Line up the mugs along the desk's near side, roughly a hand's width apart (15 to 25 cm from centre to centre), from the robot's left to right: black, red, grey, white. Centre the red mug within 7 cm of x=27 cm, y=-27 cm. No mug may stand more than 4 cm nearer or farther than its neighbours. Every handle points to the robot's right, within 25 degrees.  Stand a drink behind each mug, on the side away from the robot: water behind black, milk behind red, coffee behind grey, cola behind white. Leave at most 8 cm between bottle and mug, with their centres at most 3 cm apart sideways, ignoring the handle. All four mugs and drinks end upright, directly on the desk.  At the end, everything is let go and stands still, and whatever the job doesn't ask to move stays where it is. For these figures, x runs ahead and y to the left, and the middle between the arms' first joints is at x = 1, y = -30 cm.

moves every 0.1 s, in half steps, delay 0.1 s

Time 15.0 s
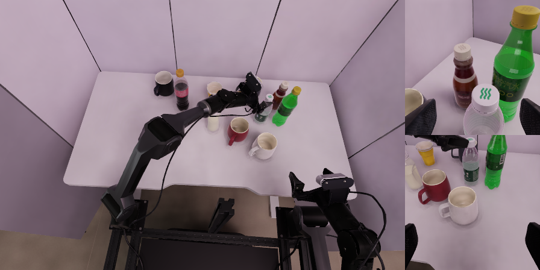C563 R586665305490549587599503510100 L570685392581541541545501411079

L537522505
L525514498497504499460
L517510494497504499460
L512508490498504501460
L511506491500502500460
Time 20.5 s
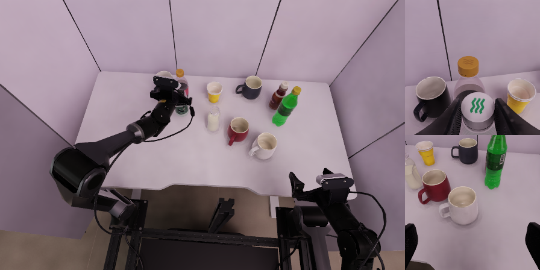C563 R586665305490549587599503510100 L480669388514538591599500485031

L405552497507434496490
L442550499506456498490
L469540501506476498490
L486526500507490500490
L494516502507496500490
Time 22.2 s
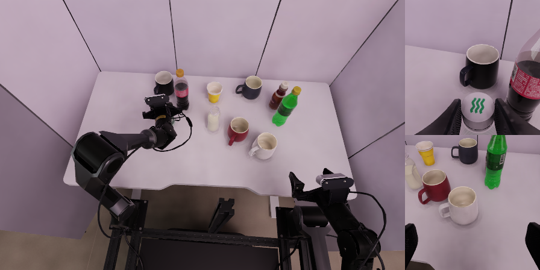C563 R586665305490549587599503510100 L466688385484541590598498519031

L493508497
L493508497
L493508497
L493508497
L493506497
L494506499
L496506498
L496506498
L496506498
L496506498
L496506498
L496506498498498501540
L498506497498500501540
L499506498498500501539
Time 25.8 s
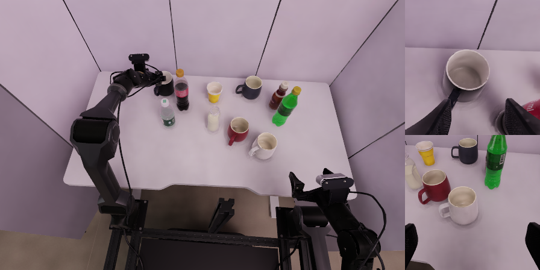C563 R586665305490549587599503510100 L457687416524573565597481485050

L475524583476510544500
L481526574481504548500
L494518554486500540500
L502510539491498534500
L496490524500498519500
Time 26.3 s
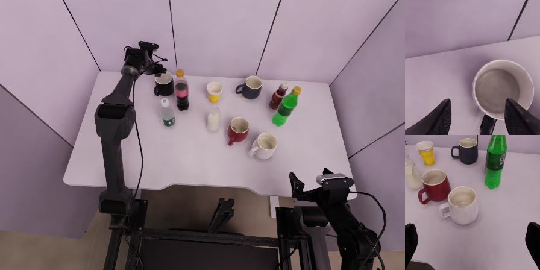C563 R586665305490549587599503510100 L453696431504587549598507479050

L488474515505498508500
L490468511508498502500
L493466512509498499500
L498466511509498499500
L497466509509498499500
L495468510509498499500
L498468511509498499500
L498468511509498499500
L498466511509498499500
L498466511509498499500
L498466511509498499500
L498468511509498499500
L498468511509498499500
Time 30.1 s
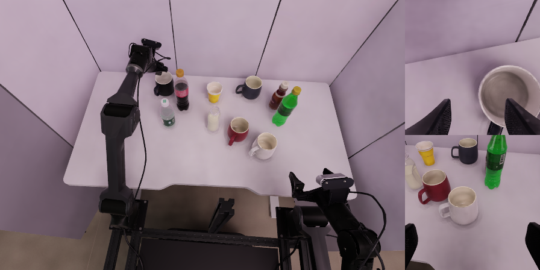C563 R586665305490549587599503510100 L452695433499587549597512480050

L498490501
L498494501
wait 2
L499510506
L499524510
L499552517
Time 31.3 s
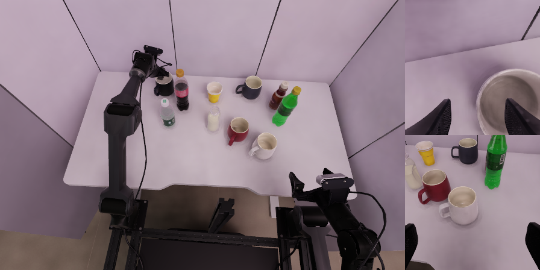C563 R586665305490549587599503510100 L452707436500587550597512480050

L498530508503500501460
L499518506503500501460
L499512503501500502465
L499510503501500502484
L499508503501500502494
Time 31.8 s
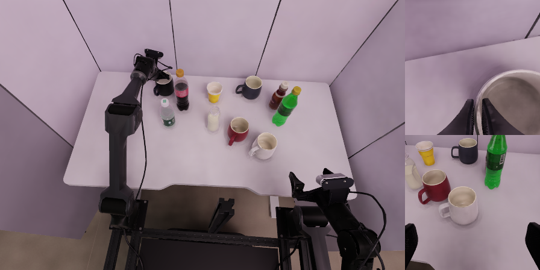C563 R586665305490549587599503510100 L452711437500586550597512481007

L499508503501502502494
L499510503501502502494
L499510503
L499508503
L499510503
L499510503
L499508503
L499508503
L499510503
L499510503
L499508503
L499508503
L499508503
L499510503
L499508503
L501486513507502500494
L502464522513500499494
L505422530522500498494
L506382539530500495494
L504358528528496496494
L500342514526490495494
L484362475517470494494
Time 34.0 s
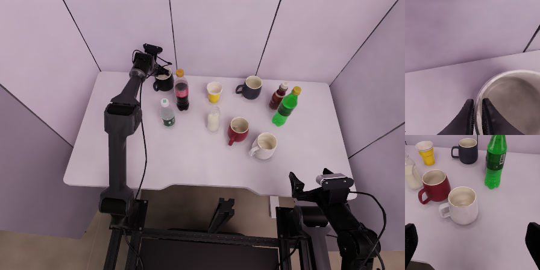C563 R586665305490549587599503510100 L452702439500583556598512483007

L470388443511452491494
L458420410505438490494
L454442392502432489494
L450458380502430489494
L450462375503430491494
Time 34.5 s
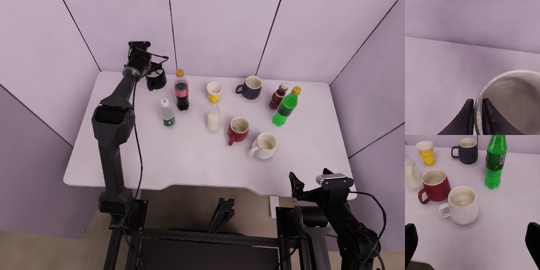C563 R586665305490549587599503510100 L443689423482584552598510519007

L452468371503430491494
L455472367505430492494
L461482363504432495494
L468488359503434498494
L490500356501448502494
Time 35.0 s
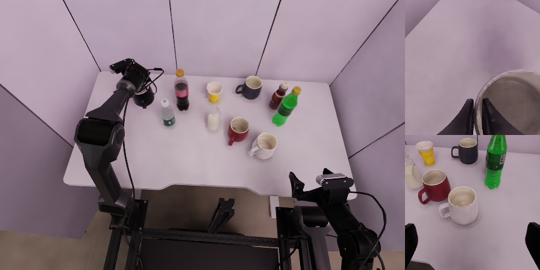C563 R586665305490549587599503510100 L433688393463586535577508563007

L510510353499460503494
L543522365499484506494
L569528374500502504494
L593538401503526501494
L606542421508540497494
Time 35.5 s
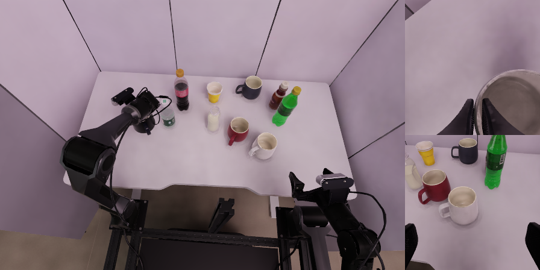C563 R586665305490549587599503510100 L440694363456586525566513574007

L594550453509544496494
L580554477511540495494
L546548494508526497494
L522542500504512500494
L506536501
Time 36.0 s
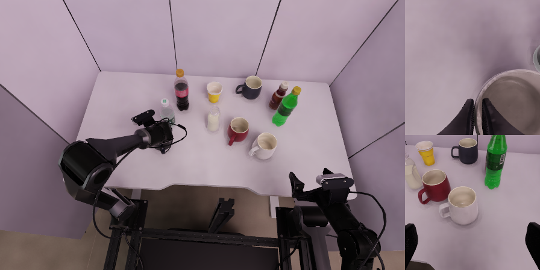C563 R586665305490549587599503510100 L455705353466587536582509556007

L502532499499502503494
L498528494498502504494
L498526489495502503494
L498514494
L500510496
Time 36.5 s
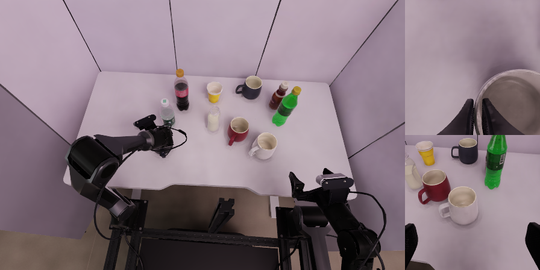C563 R586665305490549587599503510100 L455711352466587536583510555007

L500510496
L500510496
L500510496
L500510496
L500510496
L497510495
L497508495
L497508495
L497508495
L497508495
L497508495
L497508495497498502540
L497508495497498502540
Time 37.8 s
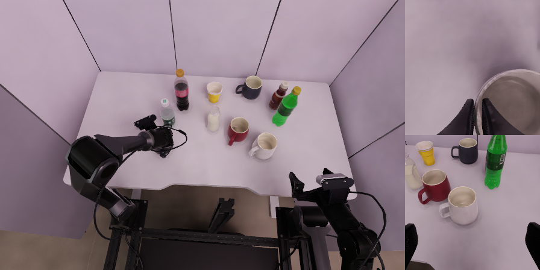C563 R586665305490549587599503510100 L455711352466587536583510555011

L497506495498500504533
L496500498499500503513
L497496499
L498496501
L498496501
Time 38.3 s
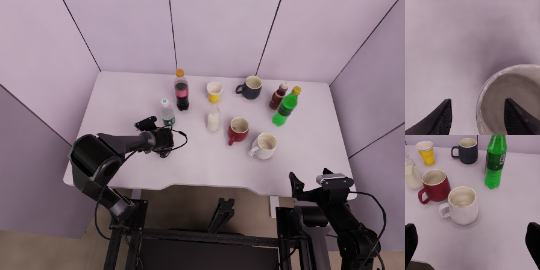C563 R586665305490549587599503510100 L455713351465587534583511555049

L498496501
L502472499
L503450498
L506424494498504501500
L509410492498506501500
L507424496490522499500
L503442501482536498500
L498460511475554497500
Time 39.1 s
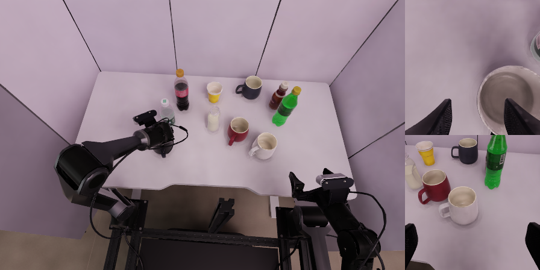C563 R586665305490549587599503510100 L456701351468588535586512549049

L494466516473564496500
L497470525478566493500
L502468532485566488500
L505468533494554487500
L503468531500542488500
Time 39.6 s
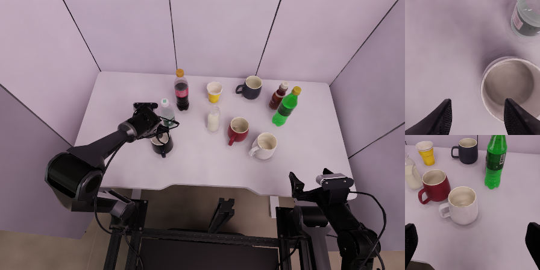C563 R586665305490549587599503510100 L454697354483595527599515508049

L501480513498524494500
L502490499497512499500
L502492496
L501490497
L501490497
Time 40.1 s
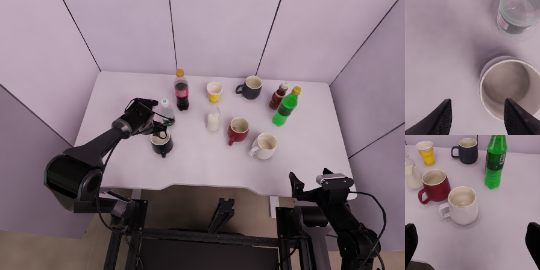C563 R586665305490549587599503510100 L454696356489596527599513494049

L501492497
L501490497
L502490499
L501490497
L501490497
L501492497
L502490499
L502490499
L501490497
L501490497
L501504502
L500516507
L499542513
L496562517
L496564517
L497560514
L499544513
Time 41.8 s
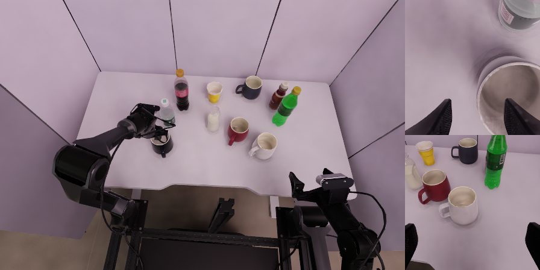C563 R586665305490549587599503510100 L454708357489596525599513493049

L499532510
L498514508503500498460
L498502508503500498460
L497496507502500499465
L499494506502500499485
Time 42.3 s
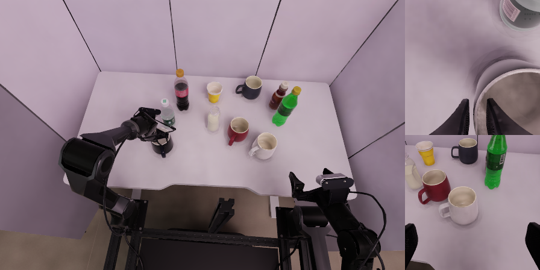C563 R586665305490549587599503510100 L454713358490596526599512493011

L498494504500500500495
L498496504500500500495
L498496504500500500495
L498494504
L498494504
L498494504
L498494504
L498496504
L499496503
L499496503
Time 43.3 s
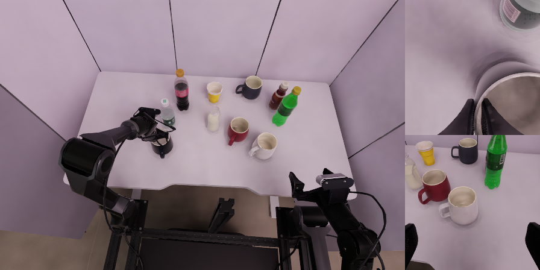C563 R586665305490549587599503510100 L454713358490596526599512493006

L499496503
L499496503
L499496503
L499496503
L499496503
L499496503
L499496503
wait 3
L508480516509500496495
L513464532516500495495
L515438533517500494495
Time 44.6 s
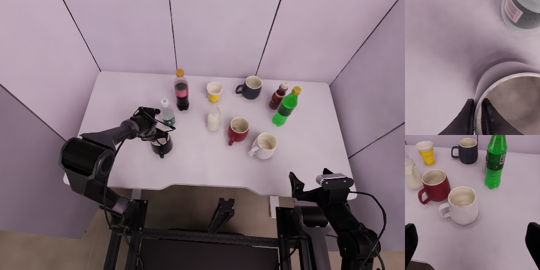C563 R586665305490549587599503510100 L454713358490596526599512493006

L514414529517500494495
L511420514512488492495
L510438501506476494495
L513462487502450492495
L517476479501432490495
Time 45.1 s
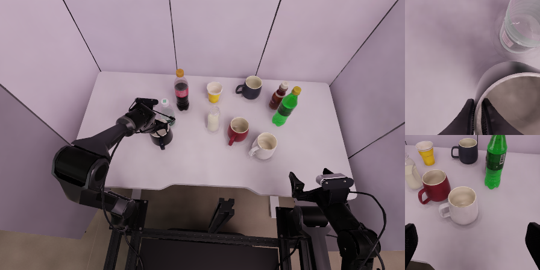C563 R586665305490549587599503510100 L454702361489595530599511503006

L517484475502416492495
L517488475502410492495
L516496470500406493495
L517502467500406496495
L516508466500406496495
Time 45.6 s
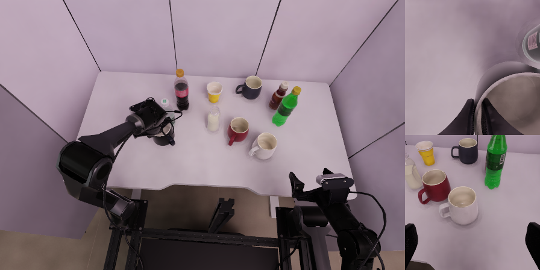C563 R586665305490549587599503510100 L457700355478596519582507557006

L517512463498406497495
L514518470498420497495
L512524478499434498495
L508534487499460498495
L507540493500478500495
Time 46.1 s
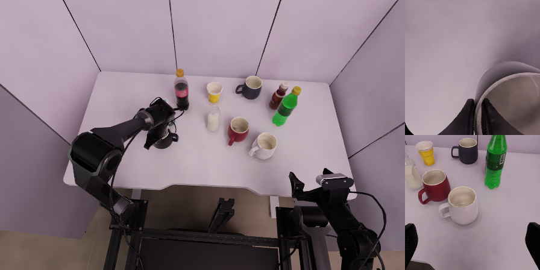C563 R586665305490549587599503510100 L459704349473596503539508592006

L504540495500490500495
L503538493
L500534488498498501495
L497530485497500502495
L497520488
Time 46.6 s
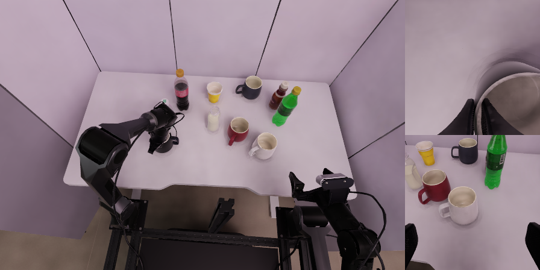C563 R586665305490549587599503510100 L460712348473596499532510594006

L497510492
L501504497
hold
hold
hold
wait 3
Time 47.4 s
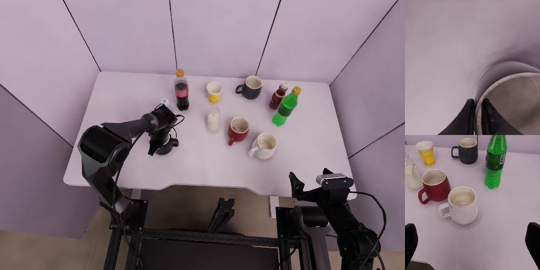C563 R586665305490549587599503510100 L460713347472596498532512594006

hold
hold
hold
hold
R499506510491504508460 L499500498497500499540
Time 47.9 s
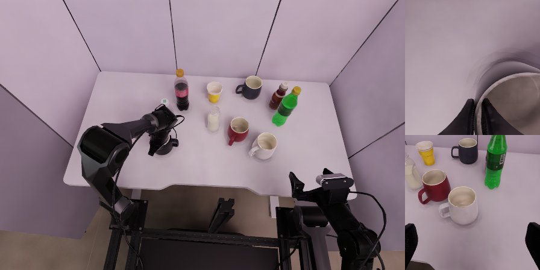C563 R586665305490549587599503510100 L460713347472596498532511594006

R498512518480508518460 L499500498497500499540
R495526539462518534465 L499500498498500501534
R492532553450528544484 L498500497498498501514
R489536564443538549494 L498500497
R490532561446540545500
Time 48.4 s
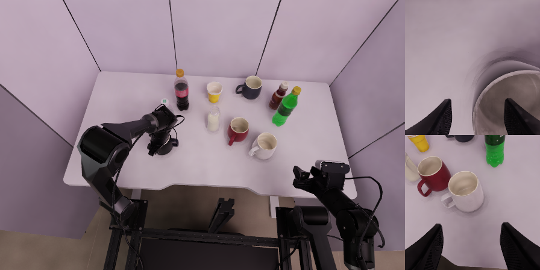C563 R585671311489566574598521496051 L460714347472596499532510594049

R489520550463532531500
R486524552461540525500 L499474498
R490532561453550523500 L501450497
R489542571445560521500 L502422499506508491500
R484548575443564518500 L504406500512518482500
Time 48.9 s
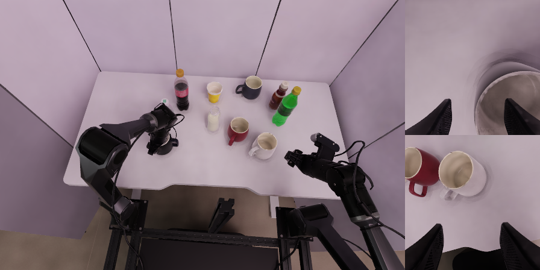C563 R582678321489586549585534460051 L460710347472596499532510594049

R480552575445568514500 L489410498517540475500
R480554575448570508500 L472422497518556472500
R480556568451570501500 L451432494522566476500
R479556564450568497500 L442438495529570479500
R481546548461556495500 L436440496537568488500
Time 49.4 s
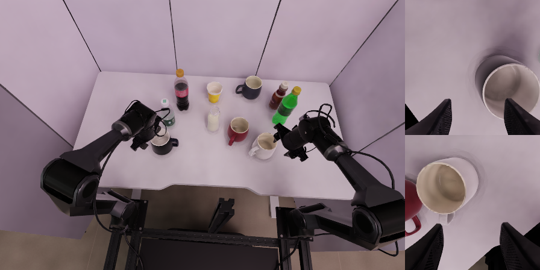C563 R578690338497599516552515416051 L454694346491598517560492580049

R486536533470544494500 L435440495544566495500
R495520515482524495500 L434442493548562507500
R505508504493512497500 L434442493551558517500
R506500498 L435442492552550528500
R505498497 L435442492553546537500
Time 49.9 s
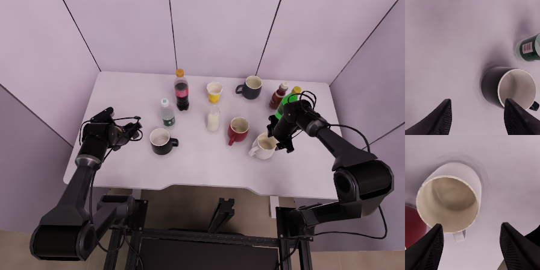C563 R575695344500600502531502405051 L440683343503589545587475543049

R505500497 L438442493549536547500
R505500497 L441444493548530552500
R505498497 L452452496539518546500
R505498497 L460460497532512539500
R505500497 L479470501520508523500
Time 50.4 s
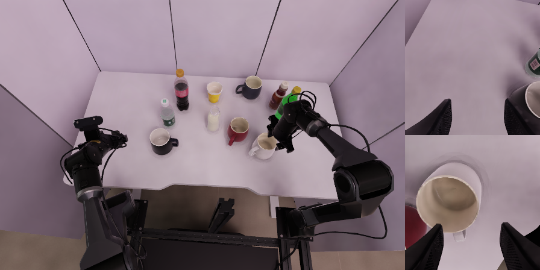C563 R575695344500600502531502405051 L428674340492571570598494518049

R505500497 L493480504509506511500
R505498497 L502486506505504504500
R505498497 L500488504
R505498497 L500488504
R505500497 L500488504
R505498497 L499488506
R505498497 L499488506
R505500497 L500488504
R505500497 L500488504
R505498497 L500488504
R505498497 L500488504
R505500497 L500488504
R505500497 L500488504
R505498497 L500488504
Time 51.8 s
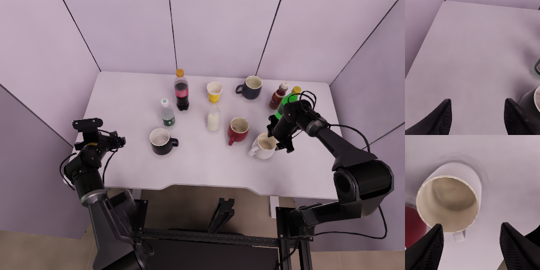C563 R575695344500600502531502405051 L426673340489567573599501514049

R505498497 L499492503
R505500497 L499494503
R505500497 L499494503
R505500497 L498494501
R505498497 L498494501
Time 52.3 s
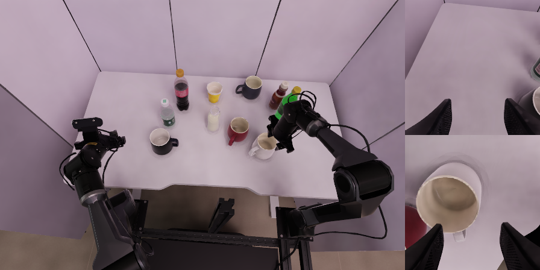C563 R575695344500600502531501405051 L426672340489567574599500514049

R505498497 L498496501
R505500497 L498496501
R503500498 L498496501
R502500496 L498496501
R502500496 L498496501
R503498498 L498496501
R506512494494500499500 L498496501
R507526488492500498500 L498496501
R507556486485500495500 L498496501
R507580486480500494500 L498496501
R505586490482500495500 L498496501
R506580494486500497500 L498496501
R505562497492500498500
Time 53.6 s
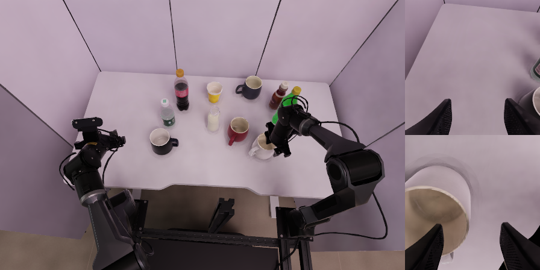C563 R576707341503600491531491405051 L426672340489567574599501514049

R503546498
R502528496497500499460
R502516496499500498460
R502510496499500498464
R502508496497500499483
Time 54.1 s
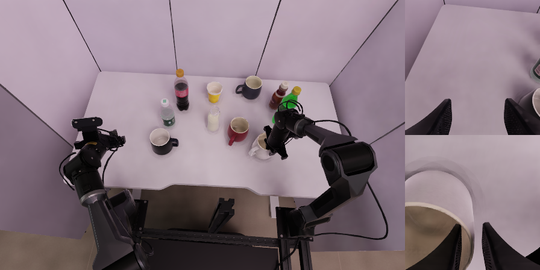C563 R576713342503599490531490405011 L426671340489566574599500514049

R502506496
R502506496
R502506496
R501484494
R503462493
R502438496500500500496
R499416503
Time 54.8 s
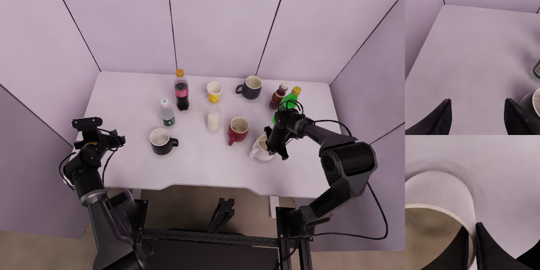C563 R577712340504599487531487406005 L426671340489566574599501514049

R498446508506500501496
R499484506
R498502504
R498500504
R499498506
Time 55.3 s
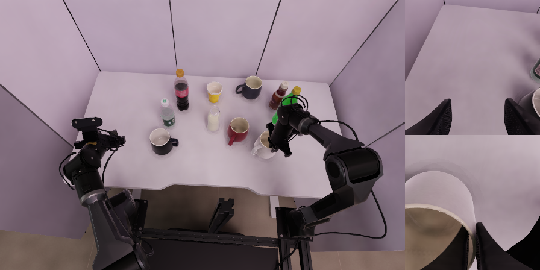C563 R577706340504599488531488406005 L426671340489566574599501514049

R499496506
R499496506
R499496506
R499496506
R499496506
R498496504
R499496503
R499496503
R499496503
R499496503
R499496503
R499496503
R499496503
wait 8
R510496505500486500496
R520492509500470500496
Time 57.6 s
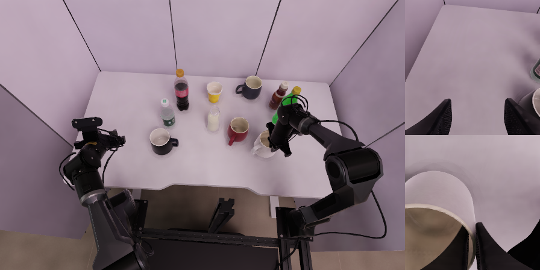C563 R577705341504599489531489406005 L426671340489566574599501514049

R541482516502442499496
R556476521501422497496
R569474522500408496496
R572474523501402494496
R574478519500400493496
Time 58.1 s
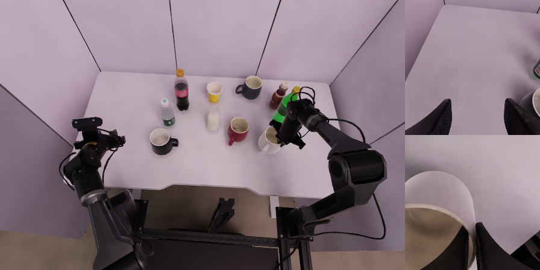C563 R586702346507600494569491428005 L426671340489566574599501514049

R573484517500400493496
R571490518500400493496
R570494519501400494496
R568496520501400494496
R569500518501400494496
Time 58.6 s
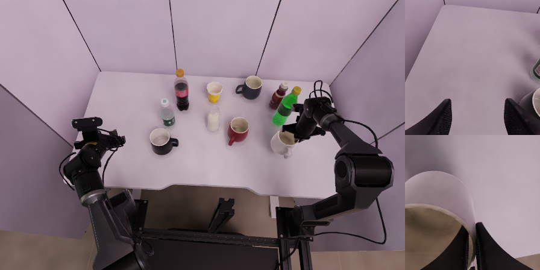C563 R601699349511599501599489488005 L426671340489566574599501514049

R567502516500400493496
R566504514500400493496
R563510512498402494496
R557514511497404495496
R553520511498404497496
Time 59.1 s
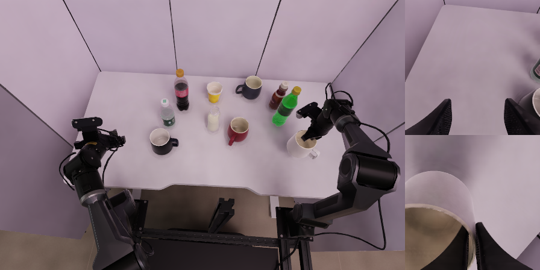C563 R616698352512599509583485554005 L426671340489566574599501514049

R548524512496404498496
R539530513499408498496
R533532510499414498496
R520542509497436499496
R509550506498454501496
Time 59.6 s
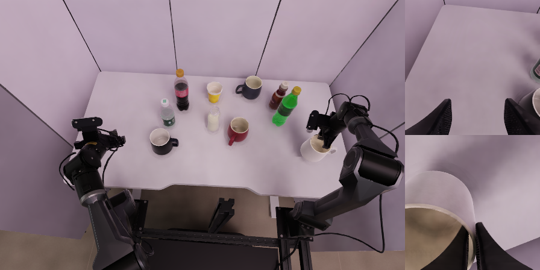C563 R625703353506599513534485593005 L426671340489566574599501514049

R499552503498476504496
R494552499498490504496
R493552493496498505496
R492552491496500505496
R492538491
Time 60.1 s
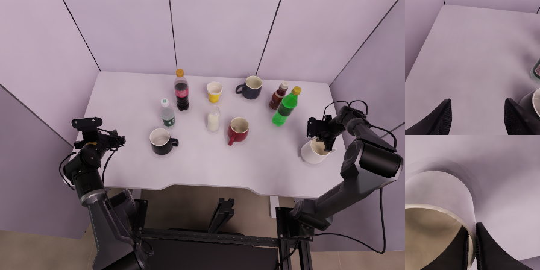C563 R627711354504599514520486597005 L426671340489566574599501514049

R493526493
R493516493
R493514493
R493514493
R493514493
R493514493
R493514493
R493514493
R493512493
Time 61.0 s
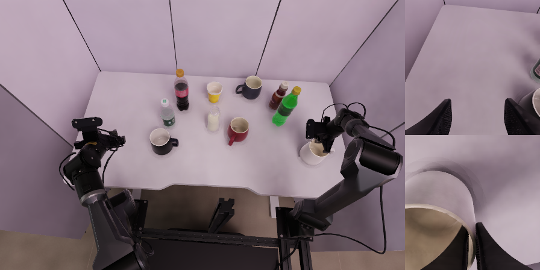C563 R627713354504599514519486597005 L426671340489566574599501514049

R493512493
R493512493
R493512493
R493512493497502502540
R493512493497502502540
R494508494497502502535
R496506498498500501516
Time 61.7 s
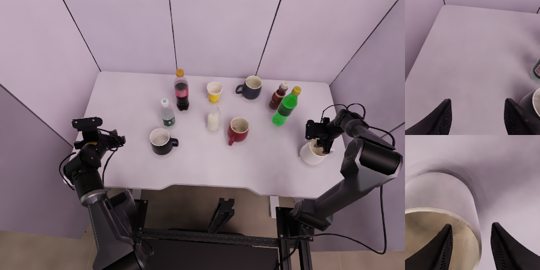C563 R626714354503599514519486597040 L426671340489566574599501514049

R496504498498500501505
R496504498
R496504498
R496504498
R495480496
R497456495
R497420502501506502500
R494394509502512503500
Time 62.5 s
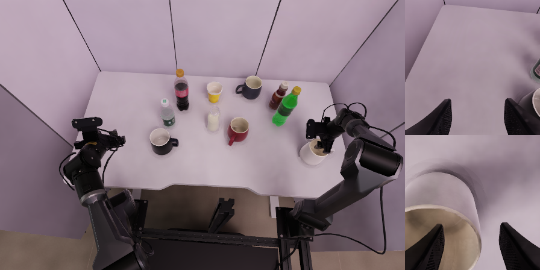C563 R626711354503599514520486597050 L426671341489566574599501514049

R489386543512532511500
R482388571518546517500
R476396603524554522500
R470404619526556526500
R467418629527554530500
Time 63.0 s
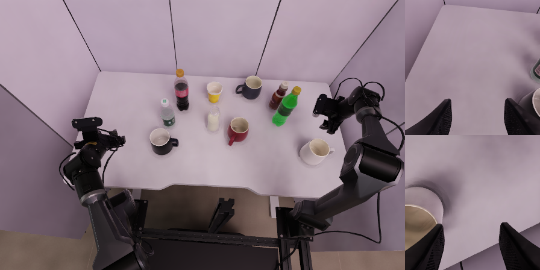C563 R625689367500597526544477587050 L426671341489566574599501514049

R464426633526552533500
R459432636525552534500
R455434636523550535500
R441448634521548536500
R429460629519548537500
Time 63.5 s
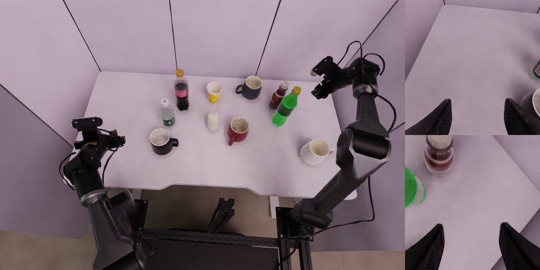C563 R619675396493589545577476560050 L426671341489566574599501514049

R403492615512542533500
R387518605507536526500
R376550588505526516500
R378568579503520505500
R383582569506514498500
